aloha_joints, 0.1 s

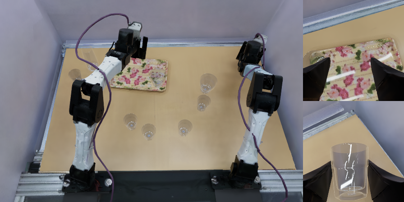R joints -13 138 99 17 17 7, 625 -493 60, 79 -48 -37, -52 -85 0, 58. L joints -19 127 109 -10 -2 0, 597 104 157, 84 -26 -48, -30 -95 -1, 74. Camera -160 36 972, 49 0 -87, -2 -100 -1
[-0.338, 2.221, 1.896, -0.169, -0.027, 0.002, 0.89, -0.224, 2.413, 1.725, 0.304, 0.300, 0.123, 0.70]

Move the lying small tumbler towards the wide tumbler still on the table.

[-0.403, 2.119, 1.829, -0.195, -0.046, -0.014, 1.00, -0.253, 2.210, 1.449, 0.455, 0.133, 0.056, 0.62]
